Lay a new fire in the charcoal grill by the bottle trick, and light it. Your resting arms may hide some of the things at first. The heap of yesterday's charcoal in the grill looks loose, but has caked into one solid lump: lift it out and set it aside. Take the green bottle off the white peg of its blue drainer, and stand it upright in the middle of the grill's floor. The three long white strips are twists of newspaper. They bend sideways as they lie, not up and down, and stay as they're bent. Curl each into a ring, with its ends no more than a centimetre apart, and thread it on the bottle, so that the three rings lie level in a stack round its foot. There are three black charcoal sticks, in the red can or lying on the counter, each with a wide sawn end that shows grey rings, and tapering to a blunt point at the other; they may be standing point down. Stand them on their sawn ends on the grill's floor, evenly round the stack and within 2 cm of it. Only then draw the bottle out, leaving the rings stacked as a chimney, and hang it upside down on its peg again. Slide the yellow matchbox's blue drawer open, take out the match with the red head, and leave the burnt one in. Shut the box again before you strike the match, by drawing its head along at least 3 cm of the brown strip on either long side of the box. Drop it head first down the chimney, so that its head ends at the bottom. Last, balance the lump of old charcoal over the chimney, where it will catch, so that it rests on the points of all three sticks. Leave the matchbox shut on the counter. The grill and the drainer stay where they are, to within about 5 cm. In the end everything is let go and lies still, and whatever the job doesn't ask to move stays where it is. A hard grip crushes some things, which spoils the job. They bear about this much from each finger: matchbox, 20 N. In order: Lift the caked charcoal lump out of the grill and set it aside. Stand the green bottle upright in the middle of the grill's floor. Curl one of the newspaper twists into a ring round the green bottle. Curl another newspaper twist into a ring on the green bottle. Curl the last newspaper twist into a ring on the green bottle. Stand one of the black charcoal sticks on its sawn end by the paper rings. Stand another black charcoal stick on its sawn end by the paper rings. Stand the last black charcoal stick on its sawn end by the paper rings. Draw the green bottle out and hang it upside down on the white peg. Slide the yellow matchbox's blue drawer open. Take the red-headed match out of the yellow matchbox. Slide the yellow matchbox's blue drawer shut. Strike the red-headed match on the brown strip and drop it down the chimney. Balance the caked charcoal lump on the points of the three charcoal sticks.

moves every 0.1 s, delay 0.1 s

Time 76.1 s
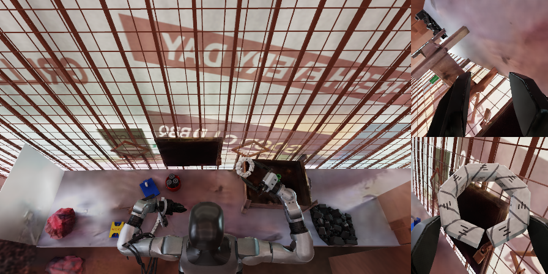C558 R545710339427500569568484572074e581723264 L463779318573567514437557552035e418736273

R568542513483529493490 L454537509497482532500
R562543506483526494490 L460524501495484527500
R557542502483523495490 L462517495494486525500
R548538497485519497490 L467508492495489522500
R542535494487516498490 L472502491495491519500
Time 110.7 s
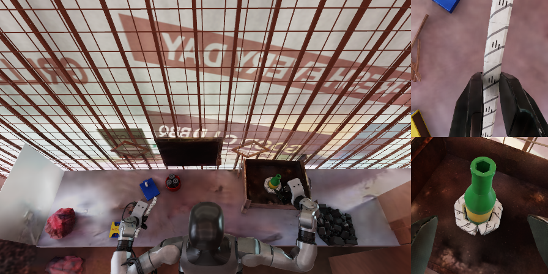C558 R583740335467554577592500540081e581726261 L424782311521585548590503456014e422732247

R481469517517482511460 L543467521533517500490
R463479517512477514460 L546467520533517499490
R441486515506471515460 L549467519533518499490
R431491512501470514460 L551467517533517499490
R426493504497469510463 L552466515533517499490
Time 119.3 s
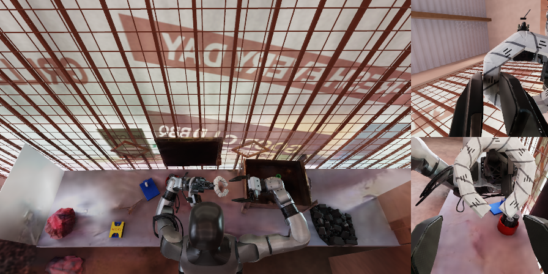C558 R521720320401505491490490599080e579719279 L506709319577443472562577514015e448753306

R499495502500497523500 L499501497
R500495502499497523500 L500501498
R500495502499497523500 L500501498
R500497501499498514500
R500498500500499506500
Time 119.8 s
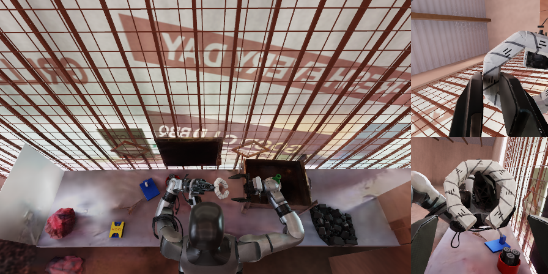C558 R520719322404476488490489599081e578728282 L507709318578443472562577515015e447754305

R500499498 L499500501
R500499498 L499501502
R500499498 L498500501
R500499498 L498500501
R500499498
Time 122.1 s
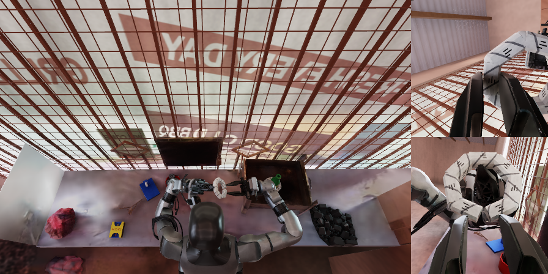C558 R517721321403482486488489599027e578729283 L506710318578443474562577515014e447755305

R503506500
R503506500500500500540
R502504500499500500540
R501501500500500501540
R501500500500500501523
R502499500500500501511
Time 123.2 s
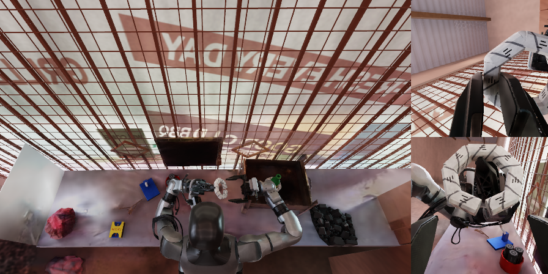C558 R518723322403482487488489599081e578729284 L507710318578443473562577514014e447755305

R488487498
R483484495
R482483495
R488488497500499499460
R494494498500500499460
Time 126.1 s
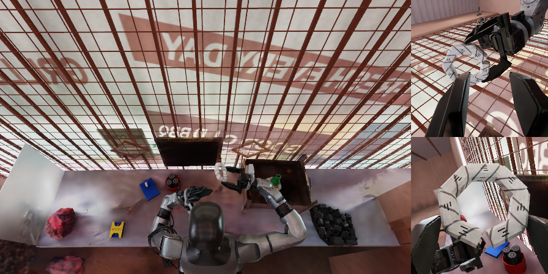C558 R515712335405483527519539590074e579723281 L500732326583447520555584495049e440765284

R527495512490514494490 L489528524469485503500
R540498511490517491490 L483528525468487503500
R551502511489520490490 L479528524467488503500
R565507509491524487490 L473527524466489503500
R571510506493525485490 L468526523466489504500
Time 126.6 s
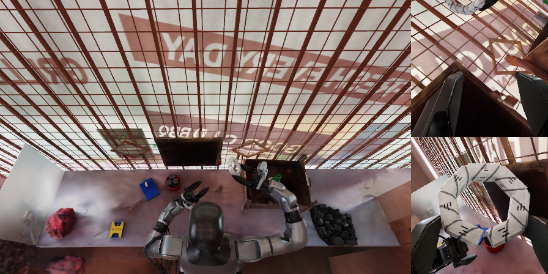C558 R535714340416503555549548573074e580726274 L491746336578473557553577464049e434764272

R575514503497525481490e502502480 L463526522466490504500
R575516501500524480490e501507485 L460526521466490504500
R573522499501523479490 L456525519465490504500
R570527498500522478490 L454525518465490505500
R560526497501518478490 L451524515465491505500
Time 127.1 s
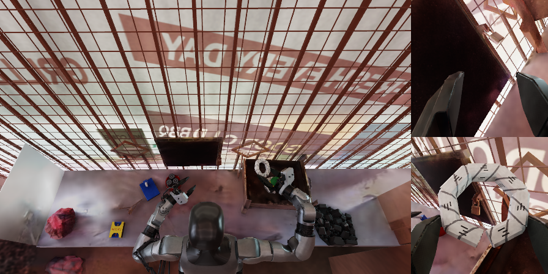C558 R565723340442522578581530551074e581728265 L474758344570514570554554436049e426754269

R552527498501516478490 L449524513465491504500
R540527498500513479490 L446525511466490504500
R529526498499510479490 L447524509467490504500
R518524498498507481490 L451521505470491504500
R513523499498505482490 L454520503473491503500
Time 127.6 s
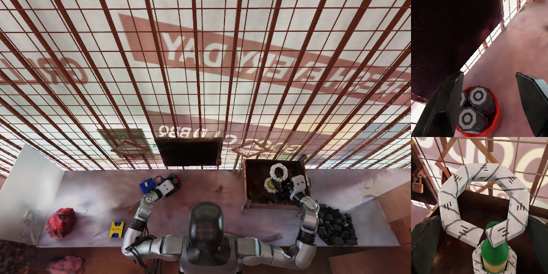C558 R578732339462533586592508538074e580730261 L455767347561549562558525423049e420744273

R507516499498503488490 L461519499476492502500
R504510499498501493490 L465518498478492502500
R502506499498501497490 L469516496481493502500
R502506499498501498490 L471516495482493502500
R502506499497501498490 L479510497489495501500
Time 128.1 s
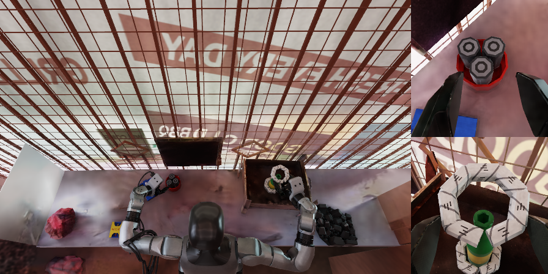C558 R579735339467536587593500536074e580732259 L442774346556568548565500424049e419739278

R502506499497501498490 L486506498494497502500
R502505499 L491502499499498502500
R501503499 L493500501500499503500
L493498502501499503500
L493497503502499503500
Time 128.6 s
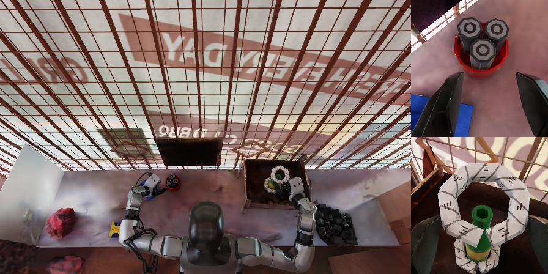C558 R580736339468538587594499535074e580731259 L441775345556569546566497425049e419738279

L494500501501499503500
L496499502
L498499502
L499499501
hold
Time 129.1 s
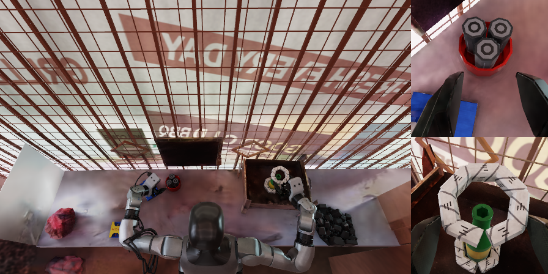C558 R580736339468538587594499535074e580731259 L440775346554570547567498425049e419738279

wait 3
R500510501497500500490
R500520501493500500490
R500528501490500500490
R500529501489501499490
R500526501488501498490
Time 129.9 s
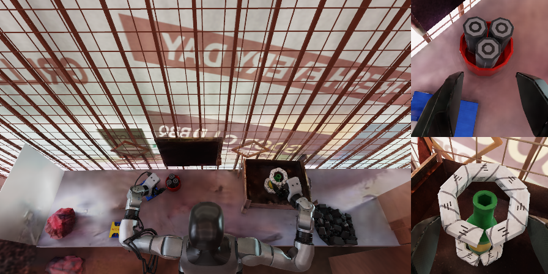C558 R579745339469549582594501535074e580730260 L440775346554570547567499425049e419738279

R500524500486500497490
R501521499487500497490
R502521499488501497490
R501520499491501498490
R501516499494501499490
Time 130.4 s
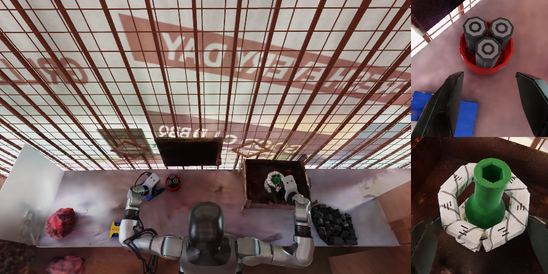C558 R579753339472564572594501535074e581727263 L440775346554570547567499425049e419738279

R501511499
R501508500
R500507501
R500508501
R501509501
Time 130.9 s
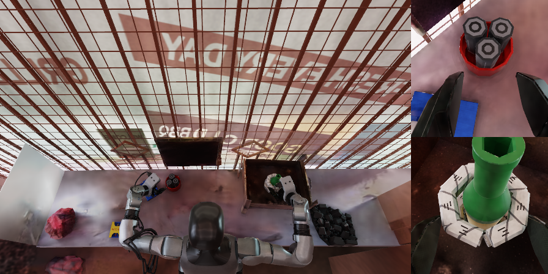C558 R579757339473565571594502534074e581728264 L440775346554570547567499425049e419738279

R501508501
R501505502500500500514
R500502501500500500508
R500500501500500501507
hold
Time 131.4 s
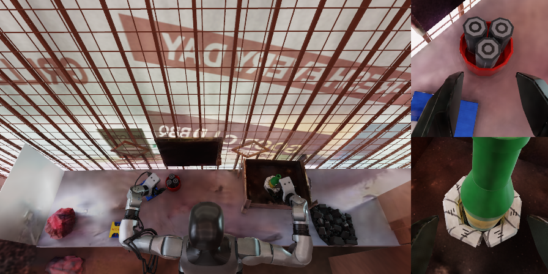C558 R579759339473566570594502534081e581729264 L440775346554570547567499425049e419738279

hold
hold
hold
hold
hold
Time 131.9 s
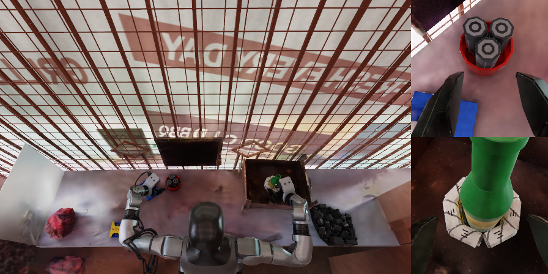C558 R579759339472565571594502534081e581729264 L440775346554570547567499426049e420739280

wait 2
L505507505502499499500
L511514510503499499500
L515518513504500499500
L512518511503500500500
L509516508503500501500
L505510505
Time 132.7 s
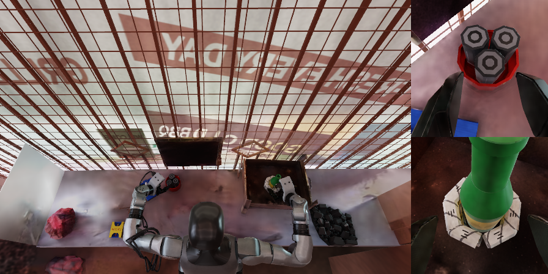C558 R579759339472565571594502534081e581729264 L444780350555566551568501426049e421743281

L505508505
L506507505501500500500
L507508505
L506508504502501500500
L505507504
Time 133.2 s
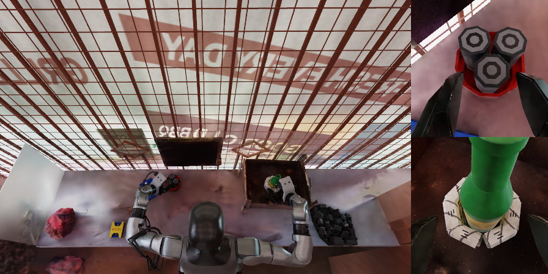C558 R579759339472565571594502534081e581729264 L446783352554565552568502427049e423746283

L506507504
L505506504501500500500
L504504502501500500460
L503503501501501500460
L502502500500501500465
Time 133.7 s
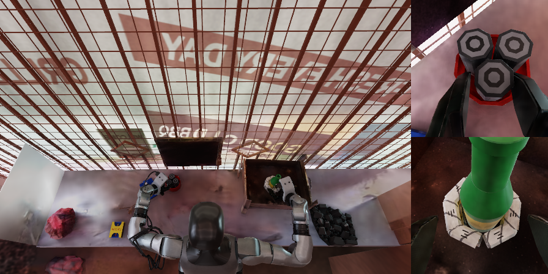C558 R579759339472565571594502534081e581729264 L447785353554564554568504427032e424748283

L502502499500501500469
L502502499499501500469
L503502499499501500469
L502502499
L501502499
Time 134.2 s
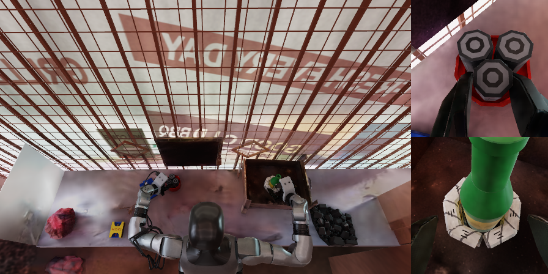C558 R579759339472565571594502534081e581729264 L448785354555564554568504426032e424748284

L501502499
L501502499
L501502499
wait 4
R503489494 L501486499
R505477488 L500470499
R507468479 L501457500
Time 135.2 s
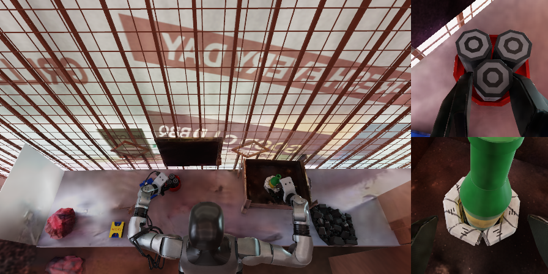C558 R581757337473566570594503533081e581728262 L448784352554567551567503426031e423746284

R505461477 L502447504503499498490
R487457492508494500469 L502446504503499498490
R471453510515489501469 L503447502503500497490
R457455519518485502481 L513455502503502490490
R453458519517484504500 L523465501503505482490
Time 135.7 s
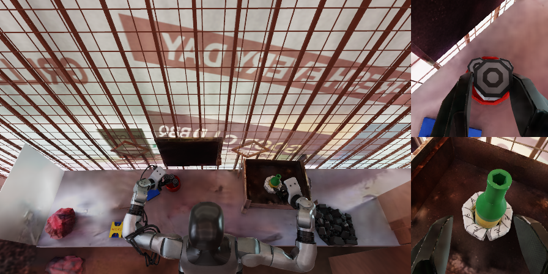C558 R573737336462553576589498545051e581725261 L449764353557564552567501425031e422739286

R445457514518481504500 L532466502503507475490
R438456510518479505500 L535463502504507471490
R430457502518477507500 L540458502504508467490
R427458497517477508500 L543455501504509465490
R424465488514476511500 L544452501504509463490
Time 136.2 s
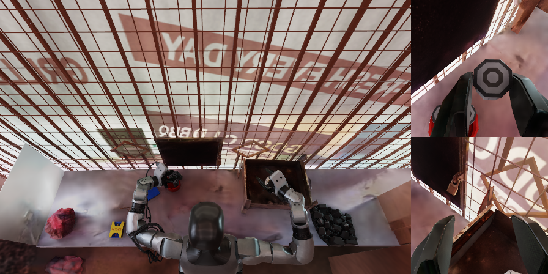C558 R545717338435526571571488569050e581725266 L466751354584531544552475418031e426745290

R422470483512476513500 L544453500504509462490
R423479478506478521500 L541452501504509463490
R425486475501480527500 L539452501504508464490
R441494481494486532500 L534456501504507467490
R455499488488492534500 L530460500504507470490e530519514
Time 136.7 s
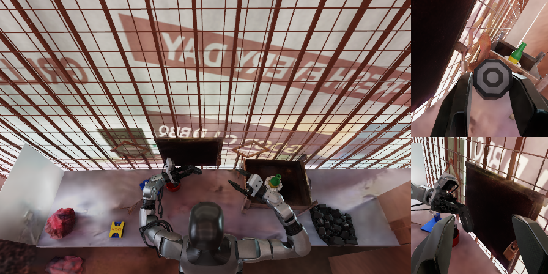C558 R515707329414493551551502586050e580730273 L485737354593483532522457413031e436754296

R473503499483499535500e492537517 L525463500504505474490
R483504504481503534500e488542516 L522467500504505477490
R491507509479506531500 L517472501504503481490
R495509512478507529500 L516472500504503481490
R500509515478508528500 L509479499503503488490
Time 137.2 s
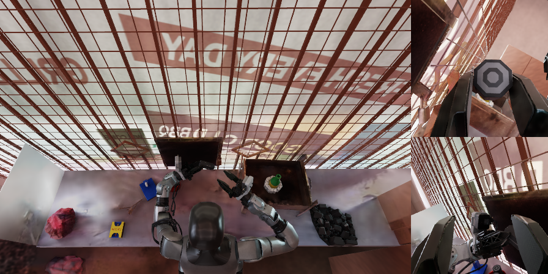C558 R511708333430468564545550574050e574745279 L495728355586455526504455411031e446759300

R502510516477508528500 L502485499503501494490
R503513516476508527500 L499489499502500497490
R502515515476508526500 L499489498502501497490
R501517514475507524500e465529510 L499490497502501497490
R500518513475507524500e461527511 L499490497502501498490
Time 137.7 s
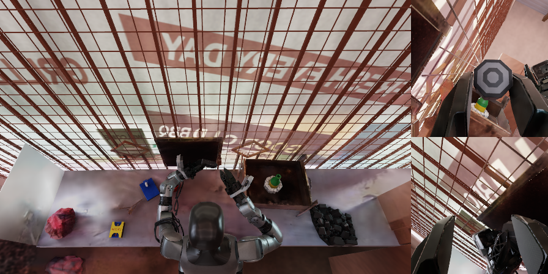C558 R513713341452470582526585546050e563756283 L495726355585453526502455411031e448759301

R497519510475505523500 L500492498502500498490
R495521508475504522500 L500494499
R492519504477501519500 L500497500
R490517502479500518500
R488515500481499515500
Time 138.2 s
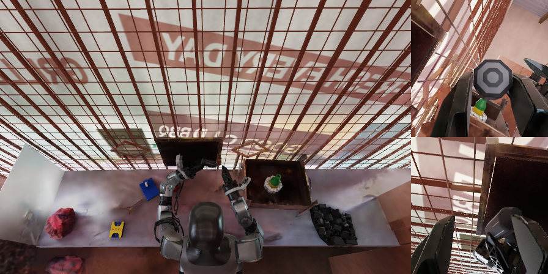C558 R513722345466492594494600506050e546764287 L495725355584451525502456410031e448759301

R486514499483498513500
R486514498484497512500
R485513498485497512500e472503501
R488508498491497508500e480502500
R492502497497498503500
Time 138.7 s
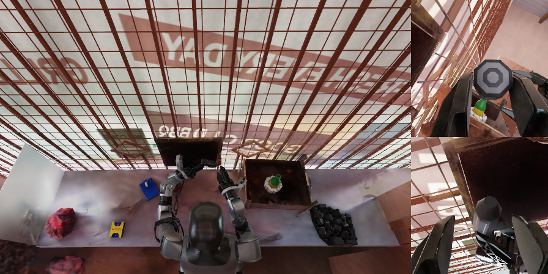C558 R510727346465507593476596484050e538766288 L495725355584451525502456410031e448759301

R495499497
R493498496
R493498496
R493498496
R494498497
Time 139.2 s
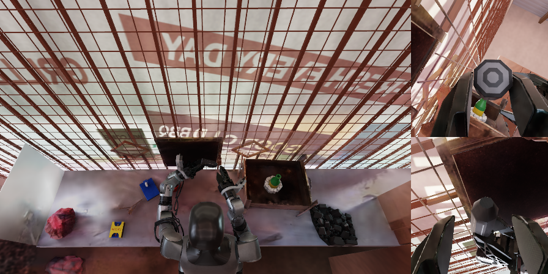C558 R509727346465507593477596484050e536766288 L495725355584451525502456410031e448759301

R496498498
R498498498
R499499499
hold
hold
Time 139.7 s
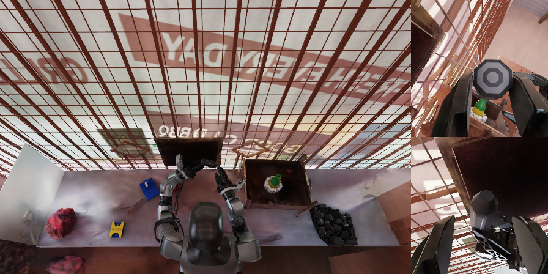C558 R508727345464506593477596485050e536766288 L495725355584451525502456410031e448759301

hold
R496501508
R494501514
R492503518498499501500
R495504512
R496504510
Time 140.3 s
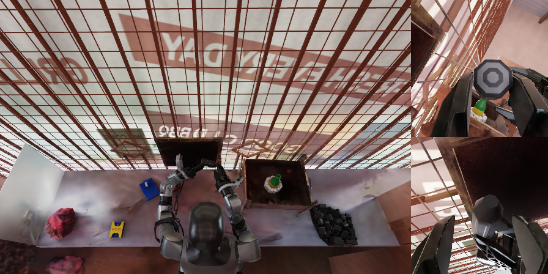C558 R506727350464506593477596485050e535765290 L495725355584451525502456410031e448759301

R497502509
R496501510
R496502509
R497502509e492500500
R497502509e491500500
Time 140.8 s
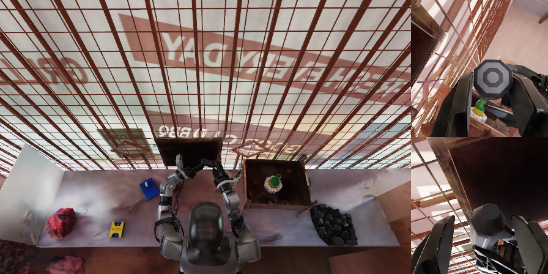C558 R505728353464507593477596484050e534764291 L495725355584451525502456410031e448759301

R497501508
R498501505500500500460
R498500502500500500460
R499499500500500501463
R499498500500499501467
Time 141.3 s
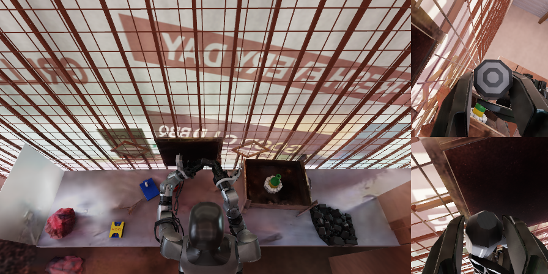C558 R504728355464507593477596483033e532764291 L495724355583451525502457410031e448759301

R499498500500499501467
R499498500500499501467
hold
hold
hold
hold
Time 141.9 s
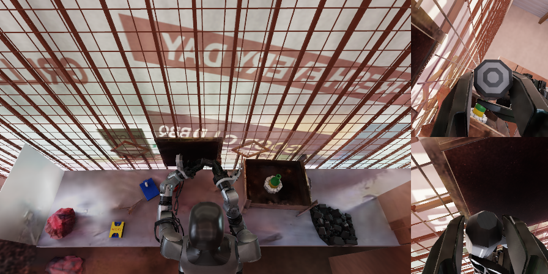C558 R504728355463508593477596483033e532764292 L495724355583451525502457410031e448759301

L500501499500501500520
L500501499500501500520
L500501500500500500517
R501503500
R501503500
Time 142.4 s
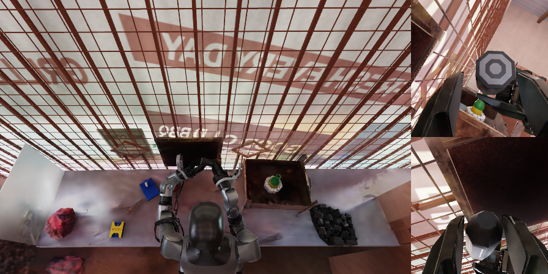C558 R504727355463506593476596484033e532764292 L495725354584451524501456410050e448759301

R501503500
R501502500
L484509496
L467519491500499501500
R504498492504500493490 L465519491498494505500
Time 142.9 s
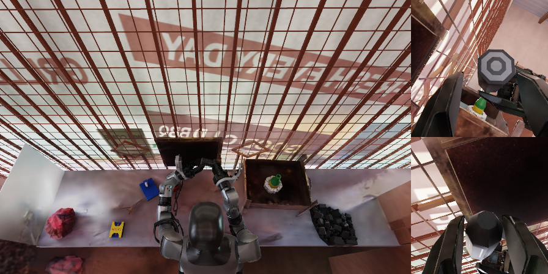C558 R504728355463507593476596483033e534764291 L490729353584452526502455411050e445760298

R508494483509499487490 L474513494496489508500
R511491477513498480490 L482508497493485512500
R512490476515499477490 L484508499492482514500
R514491479516500473490e528500492 L483511503491479517500
R516492482516501470490 L481513505491476519500
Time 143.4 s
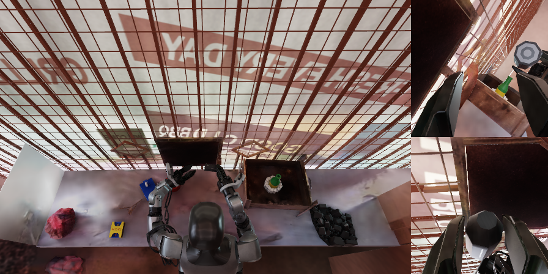C558 R509725347462502593505600500033e543764289 L481737353582475551533449421050e438762289

R522494490516504468490 L479516509491474521500
R523497495514506468490 L479520511492474522500
R526499501512507468490 L478523513492474522500
R529500506511508467490 L477526514493473522500
R536501512508509467490 L476530513493471523500
